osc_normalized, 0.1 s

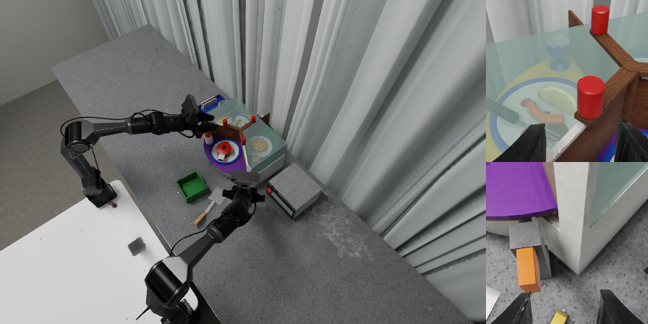R 425 -152 125, 51 47 -72, 67 -74 -2, 34. L 486 120 208, 87 -34 -37, -36 -93 0, 40. Camera 111 -516 1065, 34 41 -84, 77 -64 0

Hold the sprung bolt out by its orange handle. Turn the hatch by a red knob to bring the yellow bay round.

[-0.005, 0.006, -0.003, 0.001, -0.005, 0.011, 0.29, 0.013, -0.009, -0.004, -0.001, -0.003, 0.004, 0.19]
